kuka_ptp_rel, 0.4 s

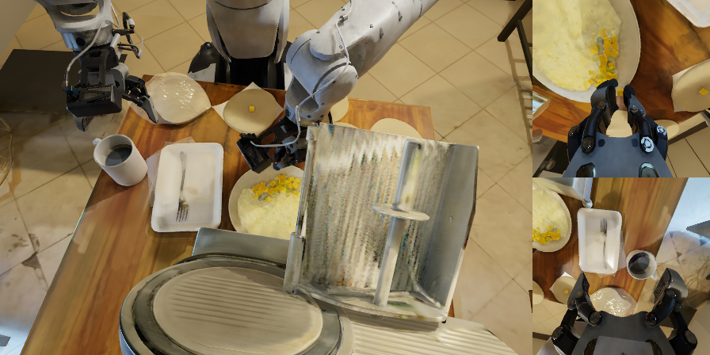R joints -17 -35 17 -114 -19 49 67, 461 -196 178, 46 7 -88, 14 -99 0, 119. L joints 28 -61 -22 -81 32 -15 -71, 464 107 60, 12 -22 -97, -87 -50 0, 9. Camera 813 73 664, -45 0 -89, 0 100 0

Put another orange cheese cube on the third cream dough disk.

R: GRIP(119.7)
L: PTP_REL {A1 5.65, A2 11.62, A3 -0.06, A4 -16.60, A5 0.02, A6 5.20, A7 0.51}
L: GRIP(5.3)
